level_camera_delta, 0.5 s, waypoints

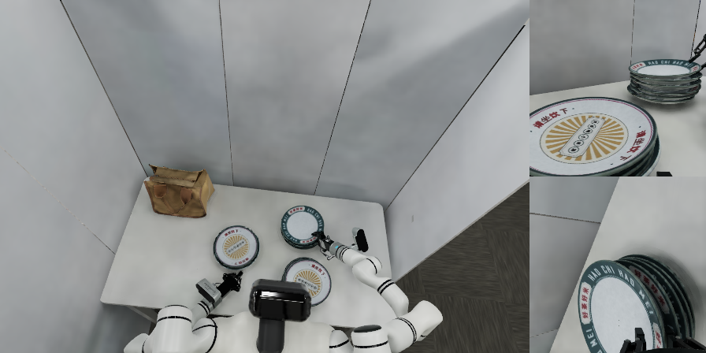R 237 1278 524, -38 70 61, 35 72 -60, 25. L -80 1352 390, 61 35 71, 76 0 -65, 0. Camera 1387, 1 84 54, 100 -2 0

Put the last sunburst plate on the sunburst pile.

R517490477488499491501
